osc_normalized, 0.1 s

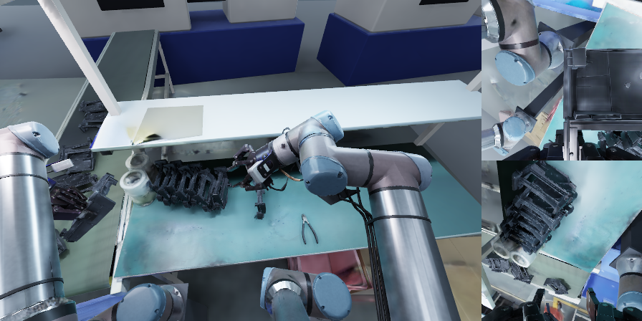R 296 -2 431, 5 73 -68, -90 -26 -35, 50. L 211 409 402, -13 -60 -79, 84 36 -42, 15. Camera -49 -9 926, 64 -3 -77, -5 -100 0

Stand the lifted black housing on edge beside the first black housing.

[-0.026, 0.115, 0.004, 0.000, -0.046, 0.163, -0.16, -0.020, -0.151, -0.013, -0.059, -0.046, -0.157, 1.00]
